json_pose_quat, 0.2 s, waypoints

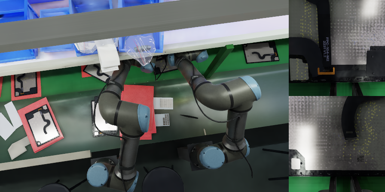R 676 -333 6, -2 -1 -100, 99 10 -2, 21. L 651 -75 6, -3 1 -100, -99 -10 3, 23. Camera 114 41 1422, 22 -3 -97, -14 -99 0
{"right": {"position": [0.676, -0.333, 0.006], "rotation": [0.004, -0.669, -0.743, 0.013], "gripper": 0.021}, "left": {"position": [0.651, -0.075, 0.006], "rotation": [0.008, 0.742, -0.670, -0.015], "gripper": 0.023}}

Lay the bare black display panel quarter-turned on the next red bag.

{"right": {"position": [0.678, -0.330, 0.013], "rotation": [0.004, -0.668, -0.744, 0.010], "gripper": 0.022}, "left": {"position": [0.653, -0.078, 0.015], "rotation": [0.007, 0.742, -0.670, -0.010]}}
